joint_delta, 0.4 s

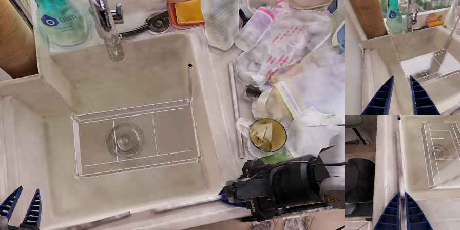R joints -59 -85 89 -131 92 -22 50, 225 -107 14, 3 64 -77, 100 -4 0, 9. L joints 58 61 16 -143 -154 -5 -113, 295 293 119, 85 -31 -42, -34 -94 1, 30. Camera 188 22 910, 26 -5 -96, -19 -98 0

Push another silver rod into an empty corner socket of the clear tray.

R468483481466494467512491 L500500500500500500500501
